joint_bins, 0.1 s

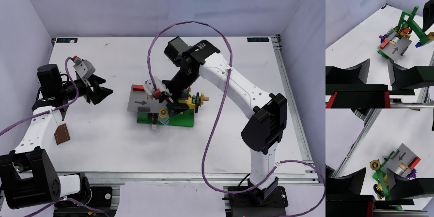R joints 39 112 113 -82 -42 -80, 252 11 220, -35 60 -72, 85 53 3, 62. L joints 9 74 48 -5 60 28, 350 224 215, 56 -79 -26, -82 -58 0, 52. Camera -155 3 955, 48 2 -88, 0 -100 -2

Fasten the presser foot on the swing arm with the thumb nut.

128 128 128 128 128 127 190 128 128 128 128 128 128 159
